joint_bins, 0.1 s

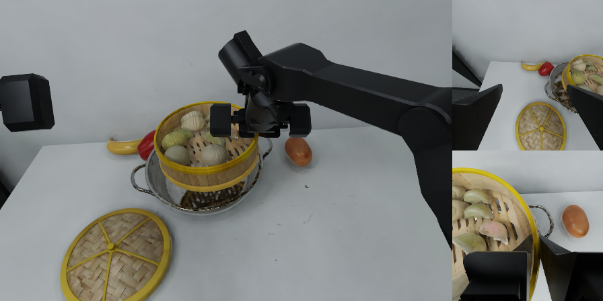R joints 31 127 116 -50 13 31, 486 -45 152, 52 5 -85, -3 -100 -8, 5. L joints 1 73 83 -50 -1 0, 357 306 335, 76 3 -65, 3 -100 -1, 86. Camera 35 3 549, 71 3 -70, -3 -100 -8

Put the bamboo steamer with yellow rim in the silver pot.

129 133 134 127 129 129 0 128 128 128 128 128 128 255
